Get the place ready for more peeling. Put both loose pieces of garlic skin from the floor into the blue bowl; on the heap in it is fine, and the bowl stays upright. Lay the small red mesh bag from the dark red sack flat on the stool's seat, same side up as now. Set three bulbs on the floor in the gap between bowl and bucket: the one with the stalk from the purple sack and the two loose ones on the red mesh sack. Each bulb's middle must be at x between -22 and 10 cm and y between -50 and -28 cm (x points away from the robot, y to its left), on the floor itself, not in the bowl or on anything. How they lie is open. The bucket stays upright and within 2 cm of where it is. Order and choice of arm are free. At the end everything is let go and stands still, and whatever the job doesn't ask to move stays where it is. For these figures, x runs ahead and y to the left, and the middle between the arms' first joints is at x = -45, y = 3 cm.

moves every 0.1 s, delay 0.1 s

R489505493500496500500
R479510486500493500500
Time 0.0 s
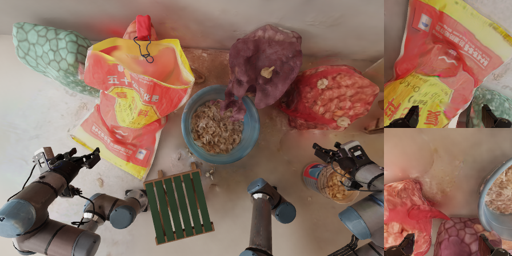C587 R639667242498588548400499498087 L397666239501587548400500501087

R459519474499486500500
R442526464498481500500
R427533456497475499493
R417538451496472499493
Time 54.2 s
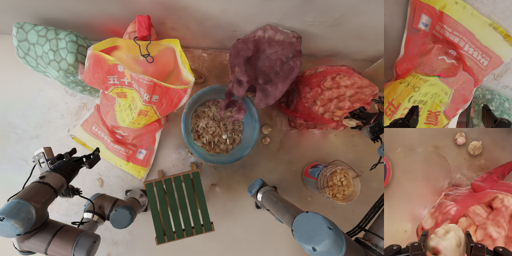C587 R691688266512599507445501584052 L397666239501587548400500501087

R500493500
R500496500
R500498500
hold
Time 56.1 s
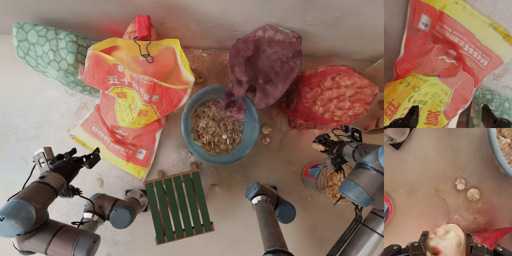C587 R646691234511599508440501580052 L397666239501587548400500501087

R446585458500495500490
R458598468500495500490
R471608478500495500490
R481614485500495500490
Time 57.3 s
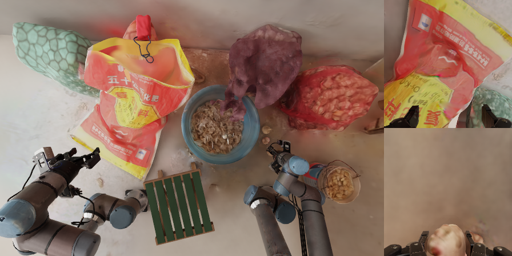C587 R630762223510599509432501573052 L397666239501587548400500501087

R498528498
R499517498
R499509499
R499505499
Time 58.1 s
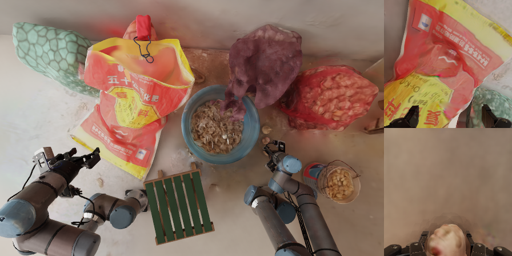C587 R630769222510599509432501573055 L397666239501587548400500501087

R500501500500500500520
hold
hold
hold
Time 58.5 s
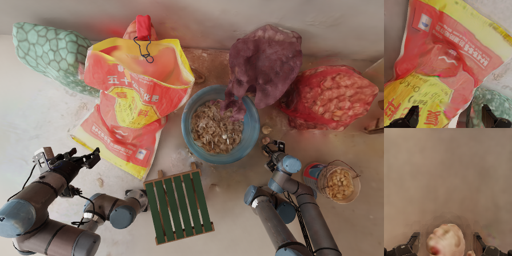C587 R630769222510599509432501573075 L397666239501587548400500501087

R499489499
R498478498
R496460497
R495445496
R496432498
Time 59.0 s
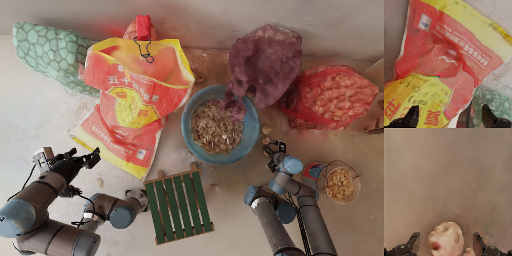C587 R629763222510599509432501573075 L397666239501587548400500501087

R497422500
R500417506500500500510
R503415510500500500510
R504426511500500500513
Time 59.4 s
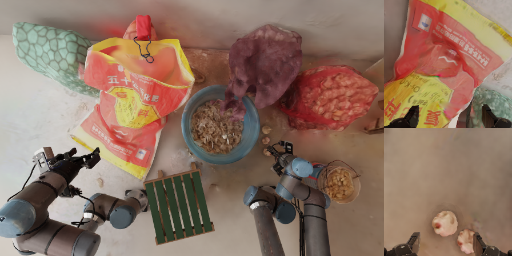C587 R629745223510599509432501573075 L397666239501587548400500501087

R505437511500500500513
R504456508500500500505
R502472505
R501484503
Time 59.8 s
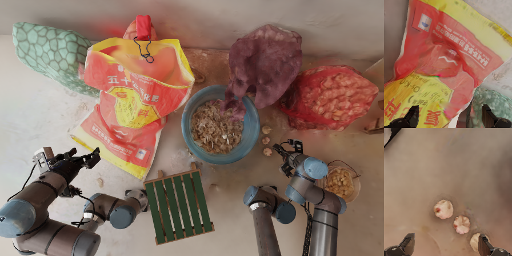C587 R630731225510599509431501573088 L397666239501587548400500501087

R501492502
R501496501
R500498500
R500499500
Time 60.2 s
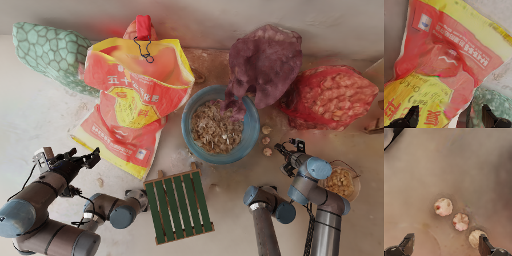C587 R630730225510599509431501573088 L397666239501587548400500501087

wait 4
L505493511
L511487522501500500500
L521475542503500500500
L529466559504499500500
L537459574505499500500
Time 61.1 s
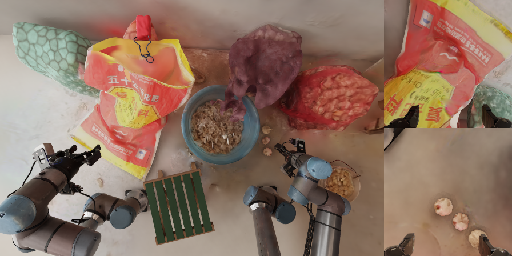C587 R630729225510599509431501573088 L400663245501587549400500501087

L542455584506499500500
L546454591506499500500
L549455595507499500500
L551458597507499500500
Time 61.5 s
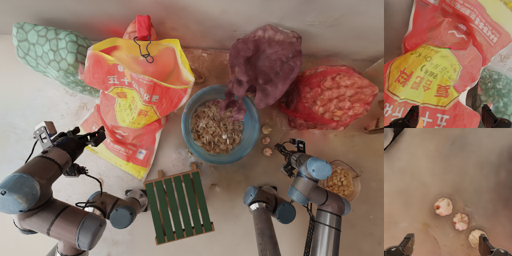C587 R630729225510599509431501573088 L411652265500585553400500500087

L552461598507499500500
L553465600507499500500
L554469600506499500500
L556474601506499500500
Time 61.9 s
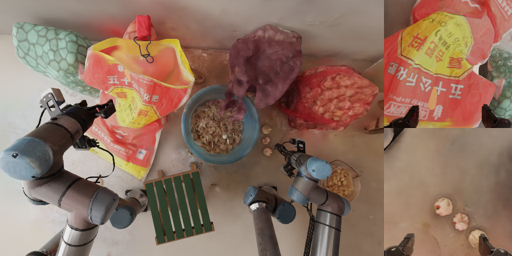C587 R630729225510599509431501573088 L423643289500581558400500499087

L557479602506499500500
L558484602506499500500
L558488603507499500500
L557493601506499500500
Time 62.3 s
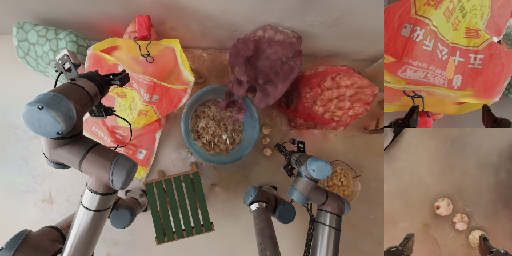C587 R630729225510599509431501573088 L437638313499579562400500499087

L555496600506499501500
L546508593505499500500
L537518586504500500500
L525525570
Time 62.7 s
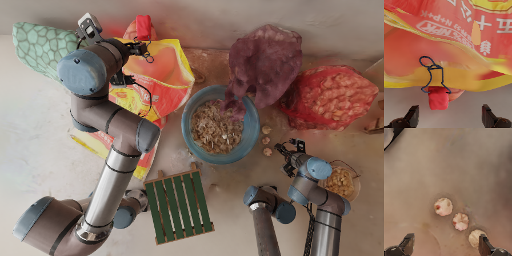C587 R630729225510599509431501573088 L450637336499576565400500498087

L515529556
L507523537
L504516523
L502509512
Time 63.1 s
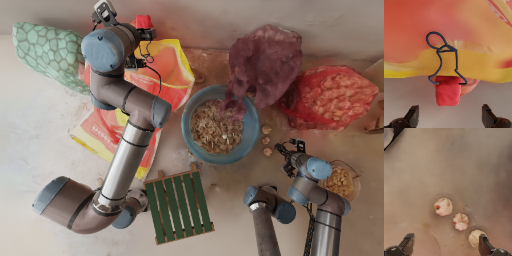C587 R630729225510599509431501573088 L454644348499575566400500498087

L501504506
L500502503
L500501502
hold
